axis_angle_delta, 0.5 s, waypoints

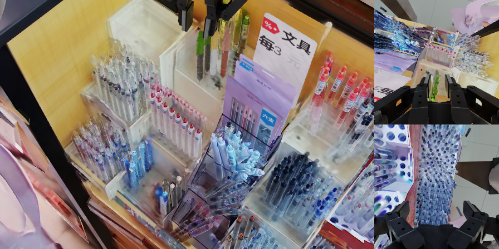R 324 -236 294, -3 2 -100, -100 3 4, 85. L 488 183 415, -14 -1 -99, -10 99 0, 24. Camera 115 -21 914, 41 25 -88, 50 -86 -1

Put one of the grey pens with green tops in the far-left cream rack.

left position: 0.4 -0.1 -2.6; rotation: -0.67 0.64 -0.37 0.2; gripper: 2.4
